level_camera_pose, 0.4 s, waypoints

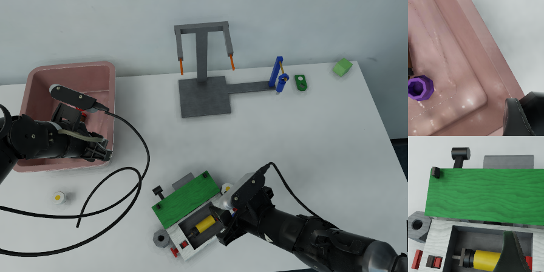R 40 602 146, -60 67 44, 70 17 70, 40. L -224 541 263, 17 89 43, 91 2 -41, 30. Camera 703, 0 89 45, 100 0 0
R510651286440567544570517570040 L444635316517589543591502459030

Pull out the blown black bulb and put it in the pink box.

R510649288440567545570517569040 L431638321513587547596501471000
